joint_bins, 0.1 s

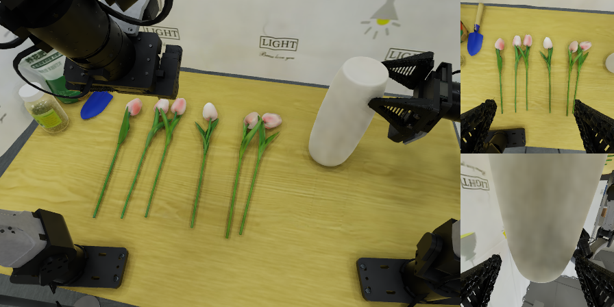R joints -21 94 55 -86 -89 55, 269 -228 215, 35 94 -2, -94 35 1, 93. L joints -52 75 87 -83 -19 -44, 202 147 269, 45 -3 -89, -9 -100 -1, 94. Camera -90 -1 544, 55 5 -84, 5 -100 -3

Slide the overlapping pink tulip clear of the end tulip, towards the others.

115 101 121 144 132 163 255 128 128 128 128 128 128 255
